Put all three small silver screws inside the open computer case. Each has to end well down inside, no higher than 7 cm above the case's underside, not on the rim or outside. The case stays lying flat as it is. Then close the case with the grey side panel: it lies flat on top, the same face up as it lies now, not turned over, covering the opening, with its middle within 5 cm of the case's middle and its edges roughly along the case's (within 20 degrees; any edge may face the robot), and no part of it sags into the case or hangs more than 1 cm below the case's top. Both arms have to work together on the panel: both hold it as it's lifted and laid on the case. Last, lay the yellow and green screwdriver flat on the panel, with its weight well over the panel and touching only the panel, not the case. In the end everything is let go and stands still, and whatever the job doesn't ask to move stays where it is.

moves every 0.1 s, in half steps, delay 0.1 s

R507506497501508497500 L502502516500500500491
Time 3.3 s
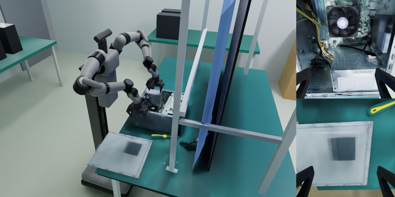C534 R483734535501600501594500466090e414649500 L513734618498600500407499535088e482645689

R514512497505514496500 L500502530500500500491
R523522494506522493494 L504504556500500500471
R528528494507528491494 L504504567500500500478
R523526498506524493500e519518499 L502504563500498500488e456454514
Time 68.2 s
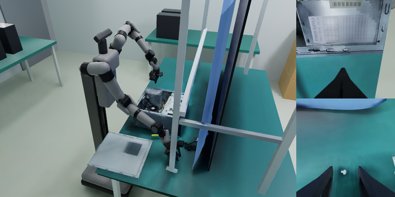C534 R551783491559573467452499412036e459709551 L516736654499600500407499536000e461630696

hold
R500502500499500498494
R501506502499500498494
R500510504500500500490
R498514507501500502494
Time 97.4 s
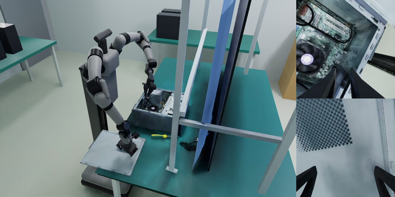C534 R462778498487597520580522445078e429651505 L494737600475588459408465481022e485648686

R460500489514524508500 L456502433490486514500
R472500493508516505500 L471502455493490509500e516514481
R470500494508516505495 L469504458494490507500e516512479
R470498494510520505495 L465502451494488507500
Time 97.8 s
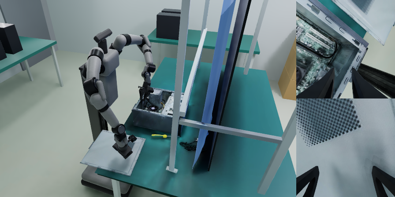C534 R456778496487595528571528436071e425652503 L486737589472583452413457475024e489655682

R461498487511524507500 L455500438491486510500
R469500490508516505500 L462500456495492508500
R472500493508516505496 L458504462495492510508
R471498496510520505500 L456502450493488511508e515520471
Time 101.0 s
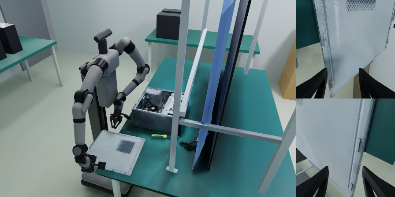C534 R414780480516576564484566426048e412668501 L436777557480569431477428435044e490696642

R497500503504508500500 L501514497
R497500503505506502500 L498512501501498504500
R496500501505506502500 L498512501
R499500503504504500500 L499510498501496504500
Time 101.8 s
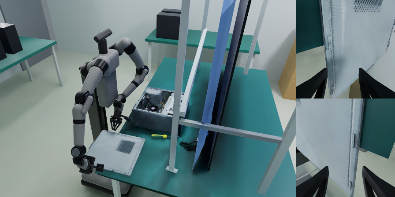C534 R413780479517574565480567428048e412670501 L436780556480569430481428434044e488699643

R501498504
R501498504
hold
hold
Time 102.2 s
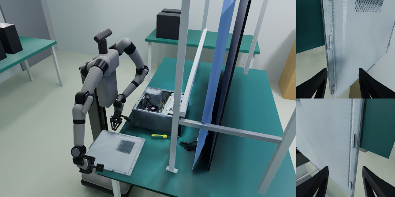C534 R413780479518574565480567429048e412671501 L435780556480569430481428434044e488699643

R502512506 L500514500
R503524509 L500528500
R503530514 L500532494
R504528516 L495524487
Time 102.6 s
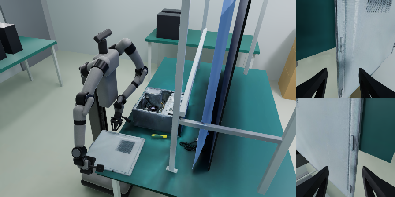C534 R413784482518573566479568430048e413673501 L436786558481570432480429432044e487701643

R504524511499500498495 L492516479
R505522509497500499495 L493514481
R503514503497500499490 L496506484498498501495
R501506497497500499490 L497500491498498501495
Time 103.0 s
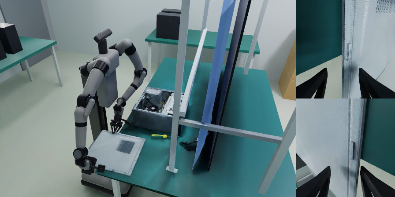C534 R414787484518572566479569431039e413675502 L435789555481570431481429433043e485703641

R500502496497500499490 L500498494498500501490
R502502495497498499490 L502498495500500500490
R502502495497498499490 L503498497500500500490
R500502496497498499490 L504502500502498499490
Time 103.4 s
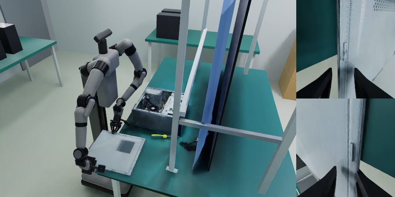C534 R414787484519573566479569430022e413676502 L434788554480569430481427434026e485703641

R501500497497500499490 L505502502502498499490
R499500498498500501495 L505504502502500499490
R500502500498500501495 L505504502502500499490
R500502500500500500495 L505504502502500499495
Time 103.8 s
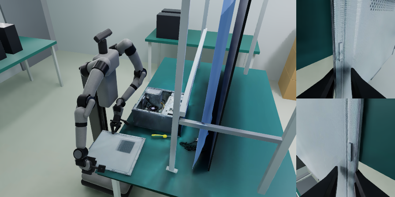C534 R414787484519573566480568430022e413676502 L434788554480569430481427434022e485703640

R499502498500500500505 L505504502502500499495
R501502504 L502498495502500499495
R503504509 L500494489502500499505
R504502511 L500490489
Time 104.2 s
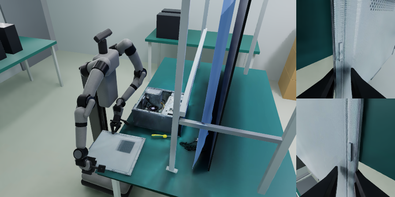C534 R414787484519573565480568430022e413675502 L434788554480569430481428434022e485703640

R506502515 L499486485
R507494514 L501480485
R507488514 L501476487
R506480515 L500468487
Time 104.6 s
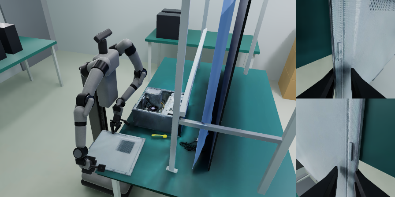C534 R414786484518575564479566428022e412673501 L434787554480571433480430432022e485703640

R507476512 L499464485
R506478511 L501464485
R506480511 L501466485
R507488512 L501474487
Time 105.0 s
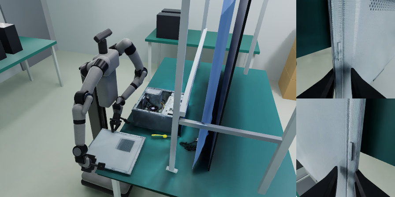C534 R414783484518575564479566428022e411669501 L434783554480571433480430432022e486702640

R504494511 L499482485
R505498513 L499486485
R505500513 L499486485
R505500513 L499486485
R505500513 L499486485
R505500513 L499486485
R504500511 L499486485
R507480512 L501468487
R509462512 L504450488
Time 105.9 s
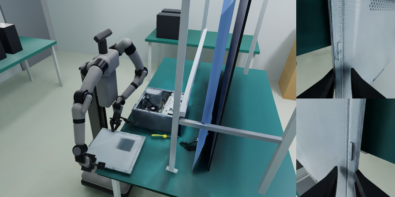C534 R414781484518575564479566428022e410665501 L434782554480571433480430431022e488699641

R518426508 L513414484
R524402506 L519392487
R527386505 L522376483494498500500
R527382503 L523374483493498498500
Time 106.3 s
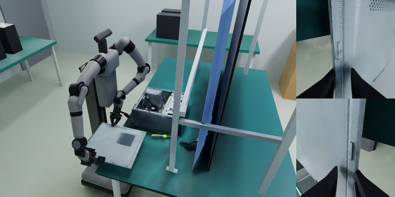C534 R417761485518574564479567429022e404649502 L437762555480571433482430431022e495687641

R529382508 L528374490493500498500
R532382516 L531376497493500498500
R550400541 L549394522
R565414561 L564410540
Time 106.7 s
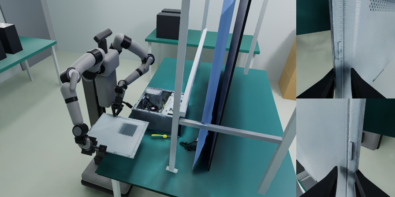C534 R423741489518575564478567429022e396635507 L444741559480571433482430431021e500668647

R567450571 L564444547
R560474565 L562470545495500498500
R553486568 L555482546e474454584
R533490549 L536484527e480480561
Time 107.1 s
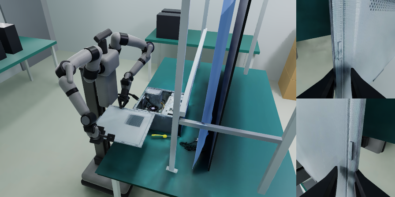C534 R434736500519575564479567428022e392630510 L454737570480571433481430432021e497655662

R535492549 L536488527
R539496558 L539490537
R553496574 L550490548
R538496550 L538490527
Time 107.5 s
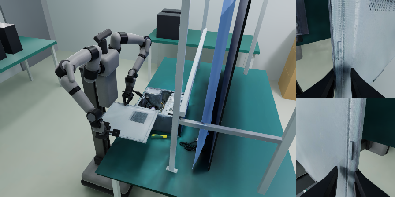C534 R441736509519575564479567428022e392630510 L461737579479571432482429432021e492648673

R536496551 L534490528e471484543
R541494559 L541492536e463482550
R556494575 L548494548
R535494553504498499500 L532494529
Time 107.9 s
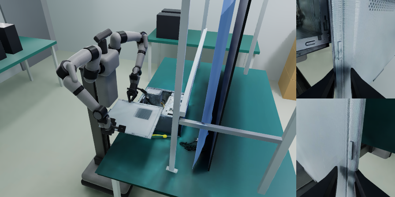C534 R448736518519575563478566428022e394630509 L468737588479571432482429432021e485643680

R535494553 L536490527
R544494561 L543490535
R554494576 L552490547
R537492553 L536490527e475492524
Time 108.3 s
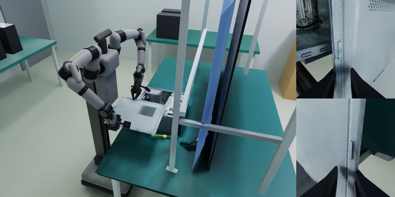C534 R455736526519575563478566428022e397631508 L475737596479570432482429432021e480640685

R537494553 L537490525e477496524
R542496561 L539492535
R552496577 L542496550
R538494552 L531492527
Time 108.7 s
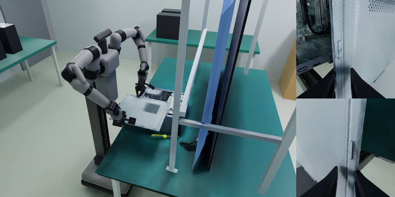C534 R462736535519575563477566428022e401632507 L483738605480571432482429432021e476637688

R538492552505500496500 L532490524
R542494561 L539490535
R554492576 L552490547
R537492553 L533490526
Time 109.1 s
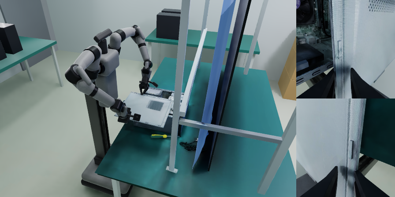C534 R469736544520575563477566429022e406634505 L490738614480570432482429432021e473635690

R537492553 L532490524497502499500
R542494561 L539492535
R556492575 L553492546
R535492553e527526492 L531490525
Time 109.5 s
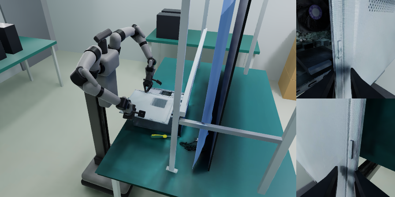C534 R477736552520575563477566429022e413638504 L498737622480571432481429432021e472635690

R533494554e527528492 L531492525e498504507
R536496563 L536492534e502506506
R548494576 L545496545
R532492556 L523498528
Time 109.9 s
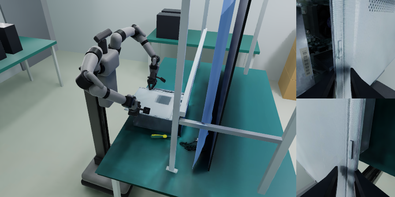C534 R484736561520575563477566429022e420642503 L506737631480571432480430432020e472635691

R533492554 L530494523
R539494560 L536494529494502502500
R551492575 L550494541
R531492550 L530494519
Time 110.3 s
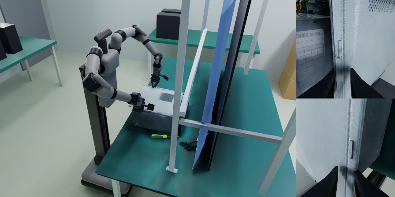C534 R492736570521575563478567429021e428646504 L514737640480571432480430432020e474636690

R529500549504500500500 L528502517
R536508557 L535510525494504500500
R532520552 L527522516
R515530529 L507534495
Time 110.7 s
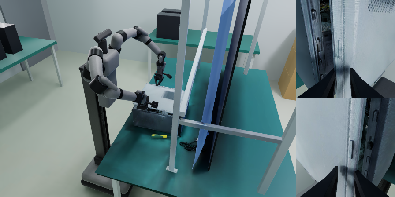C534 R497740578520575564477567429021e435652506 L520741648480571433480430432020e477639689

R503526514 L495530481
R505514513 L497518480
R506506504 L499506492
R504506494 L501502504
